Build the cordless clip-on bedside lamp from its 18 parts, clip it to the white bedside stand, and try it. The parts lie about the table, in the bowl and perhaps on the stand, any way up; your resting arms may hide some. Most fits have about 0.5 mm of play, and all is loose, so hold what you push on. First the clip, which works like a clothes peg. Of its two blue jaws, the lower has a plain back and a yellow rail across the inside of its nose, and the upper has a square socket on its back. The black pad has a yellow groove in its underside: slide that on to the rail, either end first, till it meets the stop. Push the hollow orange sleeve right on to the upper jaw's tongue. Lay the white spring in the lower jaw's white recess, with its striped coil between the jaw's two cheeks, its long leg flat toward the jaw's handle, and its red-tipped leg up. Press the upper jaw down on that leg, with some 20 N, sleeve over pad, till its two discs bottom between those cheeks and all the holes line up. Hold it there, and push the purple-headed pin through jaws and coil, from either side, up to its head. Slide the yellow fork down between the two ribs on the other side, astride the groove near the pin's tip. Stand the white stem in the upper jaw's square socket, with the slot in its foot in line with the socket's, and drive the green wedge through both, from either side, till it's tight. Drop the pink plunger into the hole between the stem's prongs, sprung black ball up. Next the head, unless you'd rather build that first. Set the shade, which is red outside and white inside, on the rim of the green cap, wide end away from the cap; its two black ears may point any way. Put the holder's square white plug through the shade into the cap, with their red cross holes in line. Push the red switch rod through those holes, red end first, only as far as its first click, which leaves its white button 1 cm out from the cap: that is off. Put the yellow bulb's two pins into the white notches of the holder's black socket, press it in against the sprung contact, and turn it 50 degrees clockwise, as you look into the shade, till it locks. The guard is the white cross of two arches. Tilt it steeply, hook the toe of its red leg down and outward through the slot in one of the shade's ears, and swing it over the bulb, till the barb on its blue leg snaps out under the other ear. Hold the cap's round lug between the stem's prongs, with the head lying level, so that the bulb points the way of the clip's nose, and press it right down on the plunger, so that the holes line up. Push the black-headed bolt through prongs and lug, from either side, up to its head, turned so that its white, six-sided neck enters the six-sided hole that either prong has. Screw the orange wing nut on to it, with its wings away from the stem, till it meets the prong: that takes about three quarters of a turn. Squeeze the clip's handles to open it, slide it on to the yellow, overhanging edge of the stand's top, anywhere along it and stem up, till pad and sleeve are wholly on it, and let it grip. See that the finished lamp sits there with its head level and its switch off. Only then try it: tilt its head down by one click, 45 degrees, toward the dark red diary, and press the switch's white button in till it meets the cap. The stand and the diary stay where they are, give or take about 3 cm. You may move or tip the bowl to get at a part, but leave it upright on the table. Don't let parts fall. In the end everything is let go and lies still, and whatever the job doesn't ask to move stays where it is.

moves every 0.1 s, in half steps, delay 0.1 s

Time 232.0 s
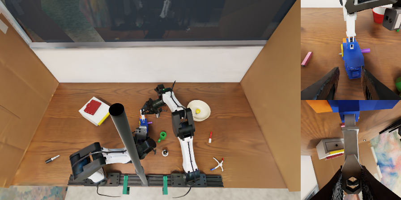C556 R481719371416548477514478403026 L483730344502547588600500498031

R501510496
R501508496
R500506497
hold
hold
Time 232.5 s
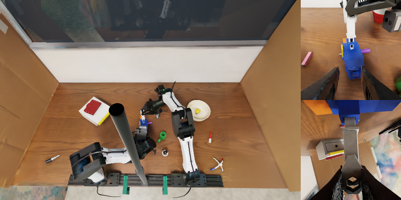C556 R481720370416548477514478403026 L483730344502547588600500498031

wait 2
R501508498
R500514497
R499518494
R499518494
R500510497
